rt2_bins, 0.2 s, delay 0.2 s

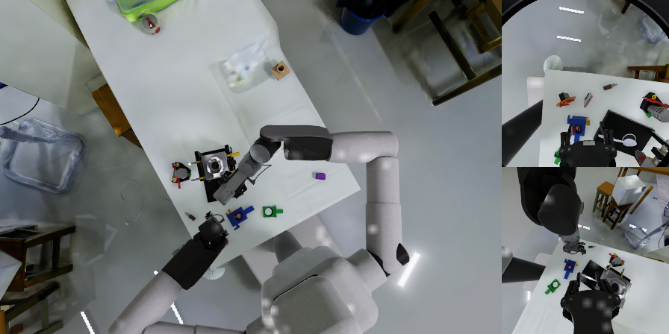R 381 49 272, -14 63 -76, 97 23 2, 36. L 301 159 99, 1 0 -100, 100 8 1, 69. Camera 352 -34 1318, 5 -2 -100, -55 -84 -1

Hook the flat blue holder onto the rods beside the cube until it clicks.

0 139 131 148 140 131 124 123 124 111 122 129 127 120 3
